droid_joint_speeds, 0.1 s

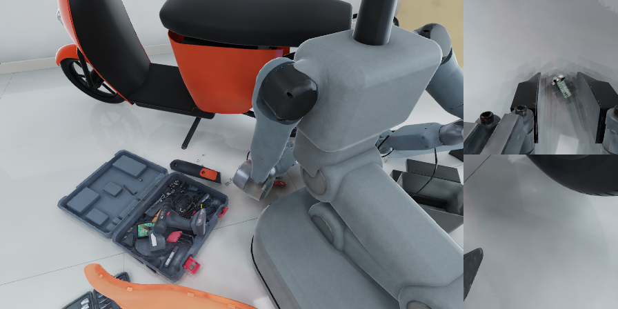R joints -105 55 30 92 24 6 -12, 290 -335 98, 76 22 -60, 28 -96 0, 101. L joints 55 -85 31 -65 -49 1 -53, 416 -20 11, 68 7 -73, 9 -100 0, 28. Camera -390 541 1033, 62 -32 -71, -46 -89 0

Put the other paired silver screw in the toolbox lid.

[0.00, 0.00, 0.00, 0.00, 0.00, 0.00, 0.00, 0.00, -0.06, 0.03, 0.10, 0.00, -0.08, -0.04, -0.04, 0.73]
